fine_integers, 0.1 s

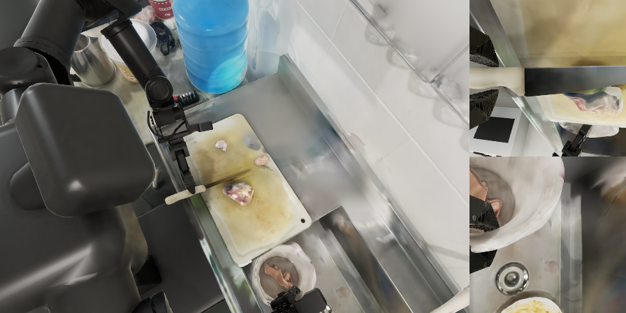R 324 -365 60, 50 -1 -87, -1 -100 1, 9. L 167 78 171, -14 -81 -57, 1 -58 82, 32. Camera 172 -211 1080, 18 33 -93, 88 -48 0
32445,-36458,6030,30268,-198,8052,883,16729,7789,17132,21808,-707,-1614,3191

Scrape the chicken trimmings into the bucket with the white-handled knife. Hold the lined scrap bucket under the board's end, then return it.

32433,-36462,6023,30262,-194,8027,0,16698,7710,17052,21819,-697,-1617,0
